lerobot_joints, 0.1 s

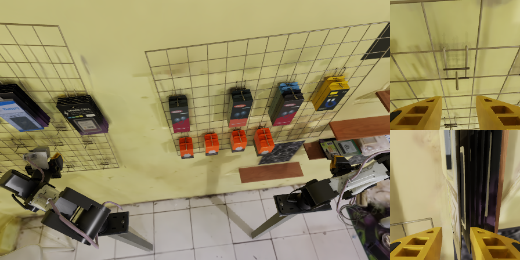R joints -79 167 54 80 -71 58, 223 -704 57, 98 -8 -17, -17 2 -99, 24. L joints 60 58 22 5 55 36, 244 559 352, 95 3 -31, -2 -99 -15, 30. Camera -192 29 1144, 52 -3 -85, -10 -99 -2
{"right_j1.pos": -78.7, "right_j2.pos": 166.7, "right_j3.pos": 53.5, "right_j4.pos": 79.5, "right_j5.pos": -71.2, "right_j6.pos": 58.3, "right_grip.pos": 25, "left_j1.pos": 60.3, "left_j2.pos": 58.0, "left_j3.pos": 21.6, "left_j4.pos": 4.7, "left_j5.pos": 54.7, "left_j6.pos": 35.7, "left_grip.pos": 31}

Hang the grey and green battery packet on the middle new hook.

{"right_j1.pos": -78.7, "right_j2.pos": 166.7, "right_j3.pos": 53.5, "right_j4.pos": 79.5, "right_j5.pos": -71.2, "right_j6.pos": 58.3, "right_grip.pos": 22, "left_j1.pos": 60.3, "left_j2.pos": 58.1, "left_j3.pos": 21.7, "left_j4.pos": 4.7, "left_j5.pos": 54.7, "left_j6.pos": 35.7, "left_grip.pos": 37}
